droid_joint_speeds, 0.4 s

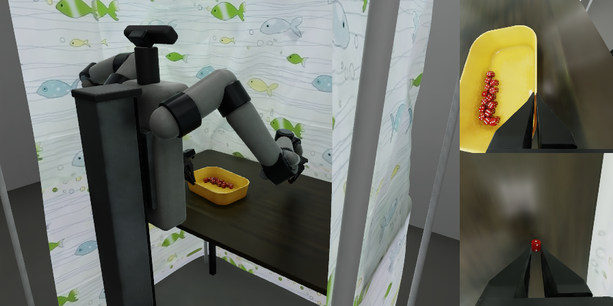R joints -21 30 -30 -102 -44 38 -75, 534 -145 43, 22 15 -96, 97 -13 20, 15. L joints -41 81 -83 -119 4 -12 -25, 251 124 55, 5 -69 -73, -98 11 -18, 3. Camera -593 -760 616, 72 60 -34, 64 -77 0

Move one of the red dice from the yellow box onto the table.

[0.04, -0.07, -0.01, 0.12, -0.02, -0.07, 0.09, 1.00, 0.00, 0.00, 0.00, 0.00, 0.00, 0.00, 0.00, 1.00]
